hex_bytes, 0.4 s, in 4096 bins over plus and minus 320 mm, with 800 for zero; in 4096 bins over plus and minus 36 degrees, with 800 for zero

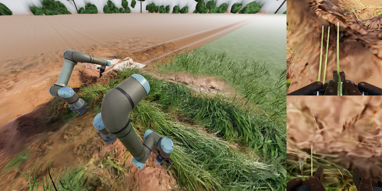R 165 874 118, 8 99 -9, -66 12 74, 55. L -778 836 1295, -48 83 -29, -52 -1 85, 5. Camera 969, 0 71 70, 100 0 0

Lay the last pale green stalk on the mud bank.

8008008008008008005F58108047E37FE804815D00
